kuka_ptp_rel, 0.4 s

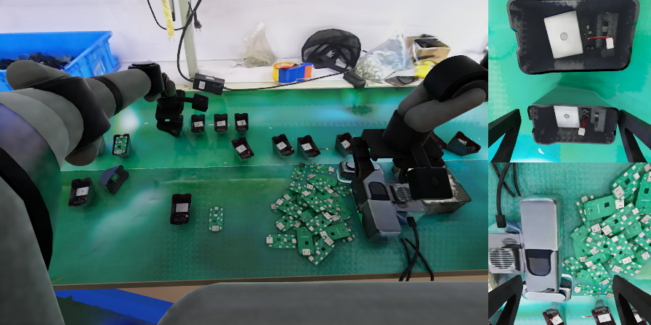R joints -30 86 -19 -140 -10 -49 -88, 356 -195 160, 0 -3 -100, 3 100 -3, 78. L joints -62 23 -54 -42 -17 7 -56, 681 268 50, 30 1 -96, -96 -1 -30, 85. Torso joints 499. Base. Camera 65 58 505, 69 0 -72, 0 -100 -1

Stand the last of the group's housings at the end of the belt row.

R: GRIP(77.6)
L: PTP_REL {A1 -7.24, A2 15.26, A3 -13.65, A4 -21.70, A5 14.51, A6 7.40, A7 2.14}
L: GRIP(86.2)
